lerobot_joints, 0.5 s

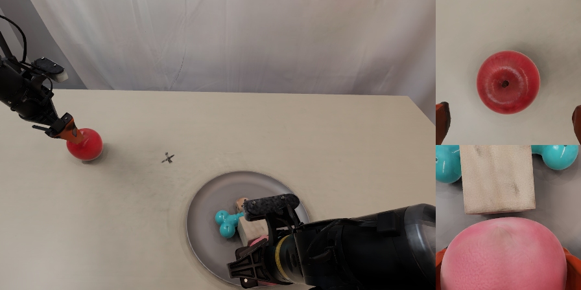R joints 68 89 -29 -36 25 87, 151 -107 43, 32 7 -94, 21 -98 -1, 77. L joints 20 111 -76 -19 51 61, 409 334 119, 27 -21 -94, -61 -79 0, 99. Camera -16 -11 499, 70 -1 -71, 1 -100 2
{"right_j1.pos": 67.6, "right_j2.pos": 89.4, "right_j3.pos": -28.7, "right_j4.pos": -36.2, "right_j5.pos": 24.6, "right_j6.pos": 87.0, "right_grip.pos": 77, "left_j1.pos": 20.4, "left_j2.pos": 110.6, "left_j3.pos": -76.2, "left_j4.pos": -19.1, "left_j5.pos": 50.5, "left_j6.pos": 60.9, "left_grip.pos": 100}

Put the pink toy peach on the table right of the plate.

{"right_j1.pos": 68.7, "right_j2.pos": 80.9, "right_j3.pos": -31.7, "right_j4.pos": -26.2, "right_j5.pos": 35.7, "right_j6.pos": 76.1, "right_grip.pos": 36, "left_j1.pos": 20.4, "left_j2.pos": 110.6, "left_j3.pos": -76.2, "left_j4.pos": -19.1, "left_j5.pos": 50.5, "left_j6.pos": 60.9, "left_grip.pos": 100}
